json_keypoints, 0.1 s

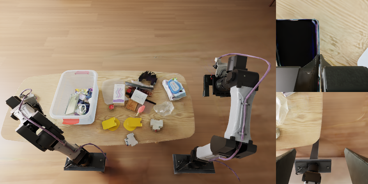R 278 -360 302, 45 -1 -89, -1 -100 0, 87. L 223 598 79, 40 21 -89, 51 -86 2, 2. Camera -129 11 961, 53 1 -85, 2 -100 0
{"right": {"points": [223.4, -359.8, 409.0, 278.1, -307.0, 301.8, 277.3, -414.0, 302.1]}, "left": {"points": [175.4, 572.9, 186.5, 228.6, 588.7, 79.6, 217.5, 607.6, 79.1]}}

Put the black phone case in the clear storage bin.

{"right": {"points": [223.3, -359.7, 409.0, 278.0, -306.8, 302.0, 277.3, -413.8, 302.2]}, "left": {"points": [179.3, 569.1, 247.6, 234.0, 585.4, 141.6, 224.7, 603.0, 141.3]}}
